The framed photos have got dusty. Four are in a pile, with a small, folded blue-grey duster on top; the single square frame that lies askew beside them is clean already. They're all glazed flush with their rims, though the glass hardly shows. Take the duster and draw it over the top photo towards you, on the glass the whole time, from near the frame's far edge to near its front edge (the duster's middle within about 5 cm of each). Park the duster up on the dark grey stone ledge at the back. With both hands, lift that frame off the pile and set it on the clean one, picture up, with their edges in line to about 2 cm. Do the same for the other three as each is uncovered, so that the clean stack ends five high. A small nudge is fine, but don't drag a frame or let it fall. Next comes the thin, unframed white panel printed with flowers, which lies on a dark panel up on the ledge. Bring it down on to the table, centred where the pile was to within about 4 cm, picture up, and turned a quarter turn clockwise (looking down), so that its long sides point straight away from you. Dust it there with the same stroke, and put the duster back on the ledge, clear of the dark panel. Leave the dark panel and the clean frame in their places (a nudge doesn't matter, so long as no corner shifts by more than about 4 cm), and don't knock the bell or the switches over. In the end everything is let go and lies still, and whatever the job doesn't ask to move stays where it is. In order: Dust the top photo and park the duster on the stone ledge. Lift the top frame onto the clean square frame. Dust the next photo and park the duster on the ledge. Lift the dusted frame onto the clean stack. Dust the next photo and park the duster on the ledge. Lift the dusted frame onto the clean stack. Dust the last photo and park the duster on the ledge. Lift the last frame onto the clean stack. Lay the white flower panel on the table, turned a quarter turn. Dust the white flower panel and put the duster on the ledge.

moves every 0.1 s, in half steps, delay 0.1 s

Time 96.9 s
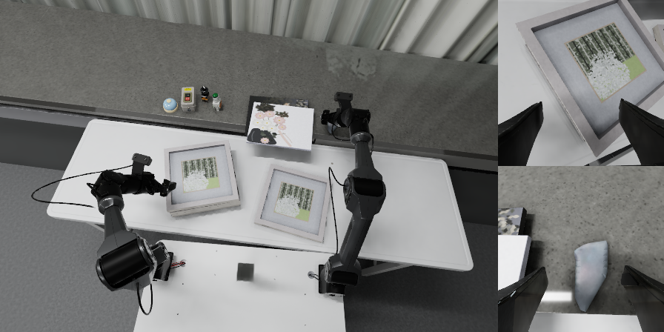C563 R590716410505578562599503488076 L429716340538582542590478463085

R514484508507502493500
R514484508507502493500
R513484506506500494500
R510486505506500494500
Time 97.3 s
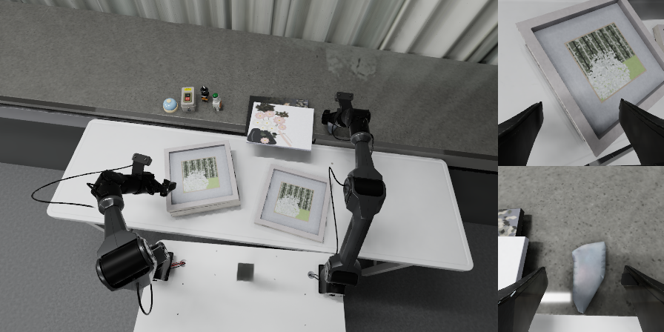C563 R591716411506577563599502487076 L429716340538582542590478463085

R508488505
R505490504
R503492501
R500494500
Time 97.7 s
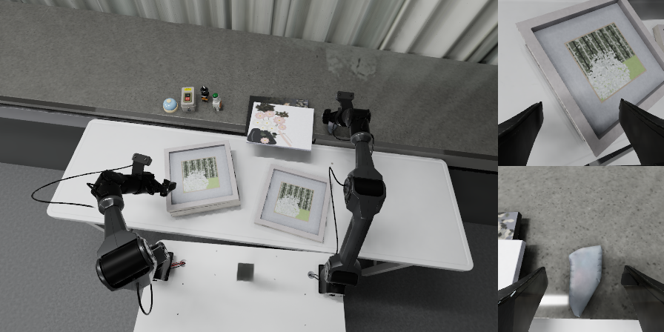C563 R592715411508576564599500487076 L429716340538582542590478463085

R500494500
R500496500
hold
hold
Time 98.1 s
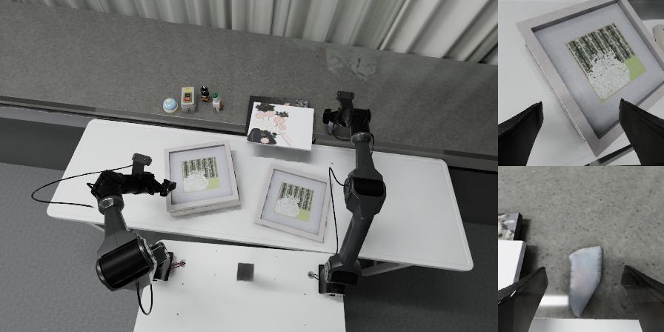C563 R592715411508576564599500487076 L429716340538582542590478463085

hold
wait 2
R502526515
R506552532500496500500
R508564535
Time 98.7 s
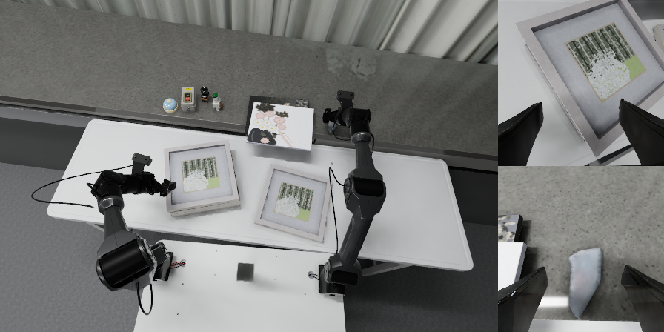C563 R592715413508575565599500487076 L429716340538582542590478463085

R505566527
R500556519
R496530512499500503480
R495514508500500504480
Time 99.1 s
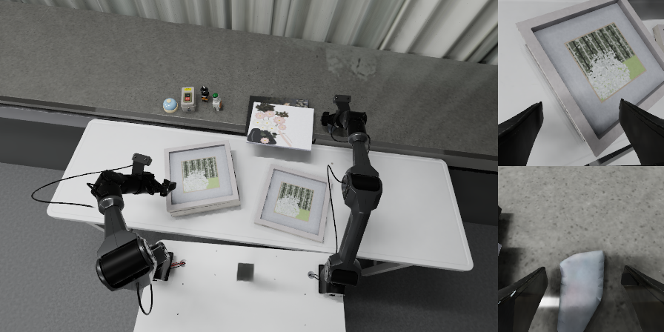C563 R594724416508576565599498489072 L429716340538582542590478463085

R495506503500500504490
R495504503
R496504500
R496506500
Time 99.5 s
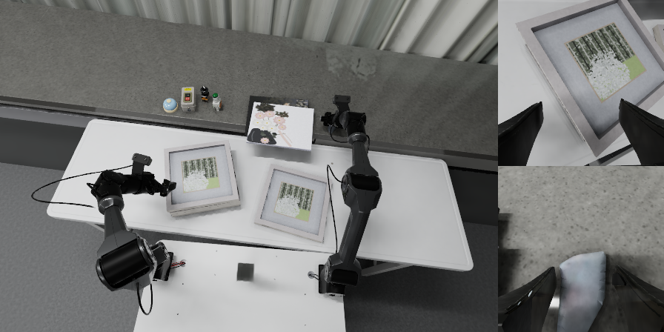C563 R594725417508576565599499489057 L429716340538582542590478463085

R496506500499500503460
R498504501500500500460
R500504500500500500460
R499504498500500500462
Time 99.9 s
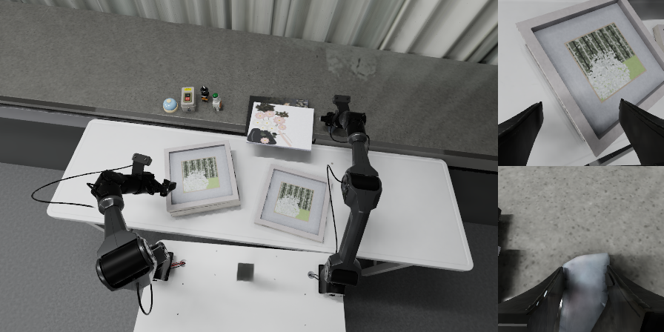C563 R593725417507576565599500489039 L429716340538582542590478463085

R499504498500498500462
R499504498498500501462
R487484491497500499490
R478462483496498498490
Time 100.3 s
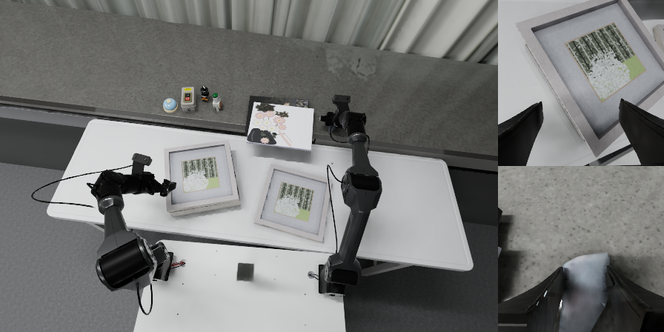C563 R593725417507575566599500489039 L429716340538582542590478463085

R459458462497496495490
R444456445499494491490
R436464436502492492490
R446480430502490492490
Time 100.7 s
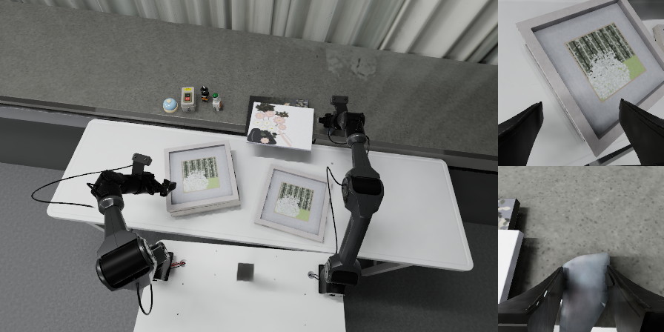C563 R590721412507577564599499490039 L429716340538582542590478463085

R459492424503488493490
R471500421503488493490
R479510421501488494490
R479518421501486494490
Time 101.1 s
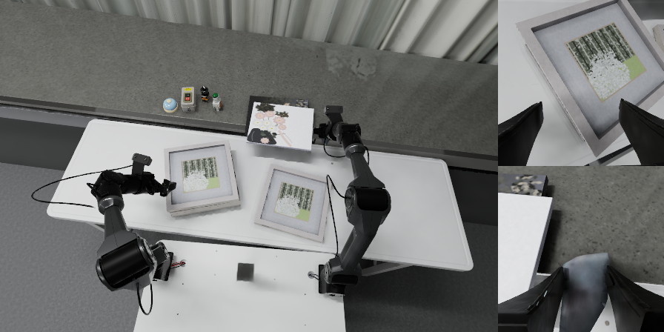C563 R582719397506576565600496496039 L429716340538582542590478463085

R481526422500486496490
R478536424501488497490
R475542426499490498490
R474548429500490500490
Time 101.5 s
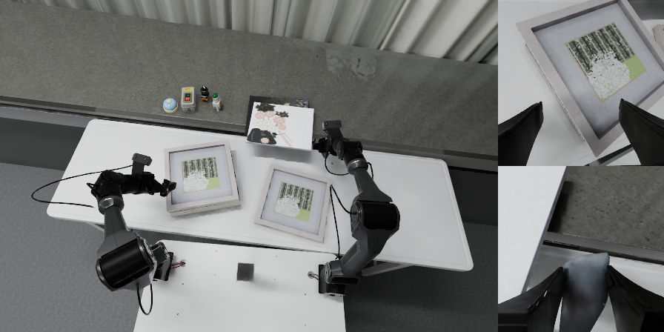C563 R580721383503575566600493503039 L429716340538582542590478463085

R466552434498490501490
R456556438498488501490
R449558442497490502490
R440560450495488503490
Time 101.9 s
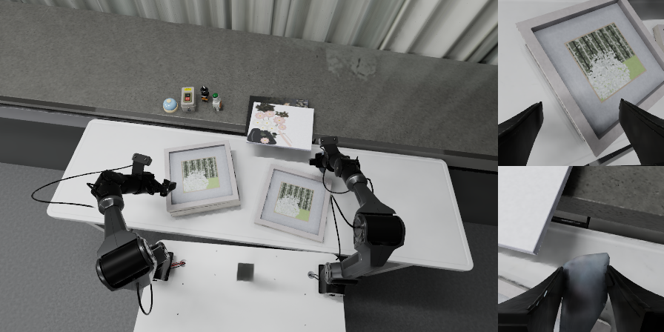C563 R575727372500575566600494507039 L429716340538582542590478463085

R433558457496488505490
R434554463496488505490
R448546474496492505490
R455540481493494504490
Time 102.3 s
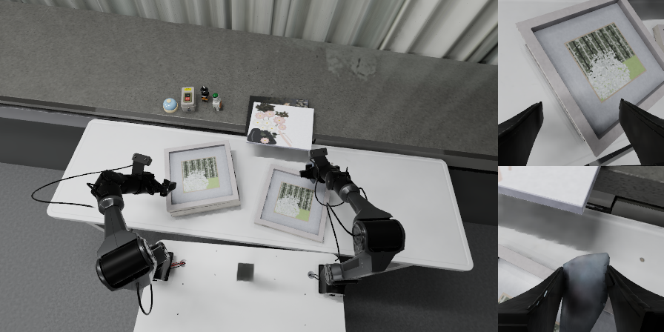C563 R567732365495574567599495513039 L429716340538582542590478463085

R458536486493494504490
R460536485493494504490
R464536487492494503490
R469536489492494503490
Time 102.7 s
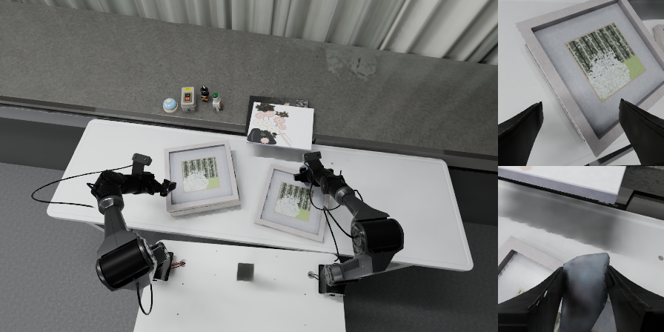C563 R560734363490574567599498517039 L429716340538582542590478463085

R475536490491496501490
R476538489491496501490
R478538488489496502490
R476540489489496502490
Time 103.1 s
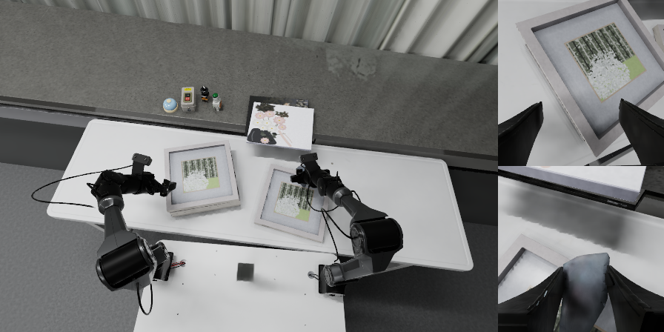C563 R557735362488573567598499519039 L429716340538582542590478463085

R479540489489498502490
R485538491491498501490
R490536492491500501490
R493534493491500501490
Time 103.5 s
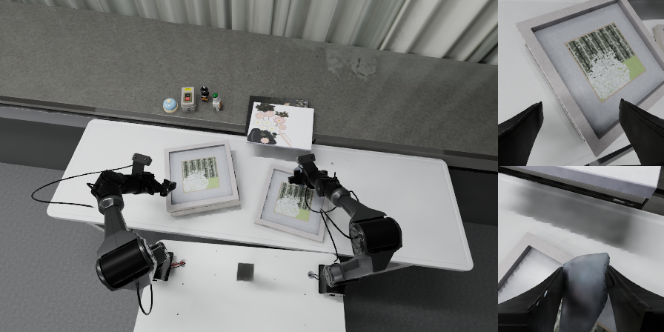C563 R555735361486574566598499521039 L429716340538582542590478463085

R493534493490500499490
R493534493490500499490
R496528493493500500490
R498516497
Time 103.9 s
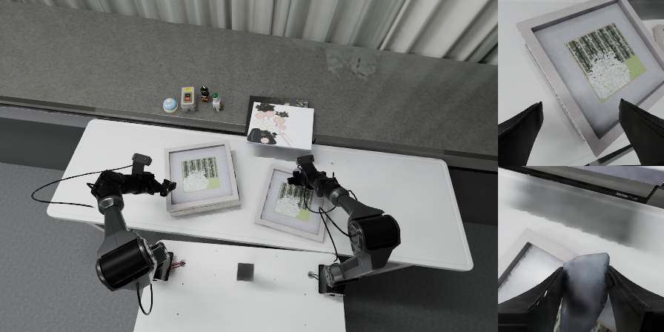C563 R554738361486575564598501520039 L429716340538582542590478463085

R499508498
hold
hold
hold
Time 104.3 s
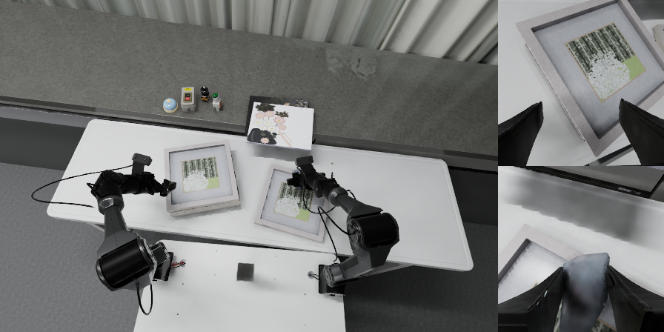C563 R554740360486576564598501520039 L429716340538582542590478463085

R502514503
R503528505
R504538507
R503540508
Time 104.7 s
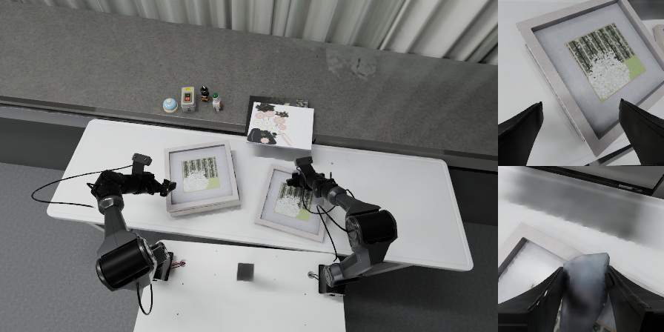C563 R554742361487576564598501520039 L429716340538582542590478463085

R501532502
R502538492
R500540469490498499490
R496540453487496499490
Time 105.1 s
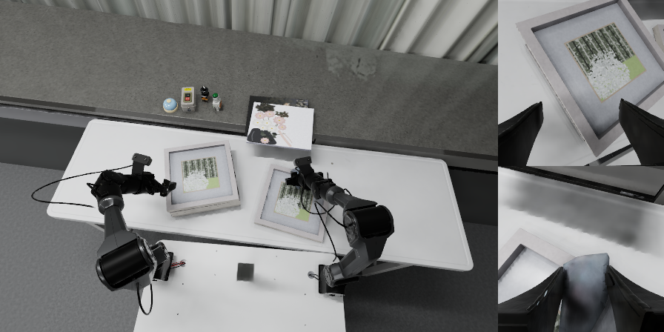C563 R553743363485572568598501521039 L429716340538582542590478463085

R488544425485492498490
R484546399482488495490
R477550382480484494490
R479550376479482492490
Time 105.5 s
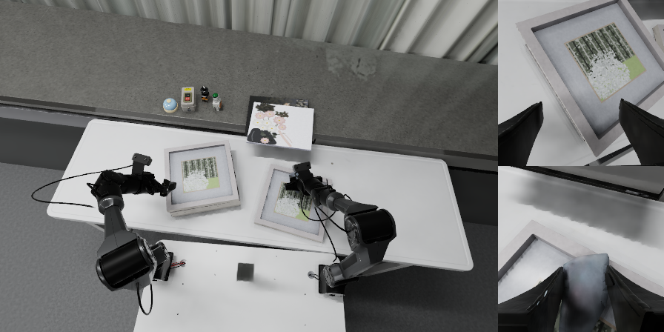C563 R551743357482570569597500524039 L429716340538582542590478463085

R480552375477484493490
R481552372475482494490
R481554372474480493490
R483554371474478493490
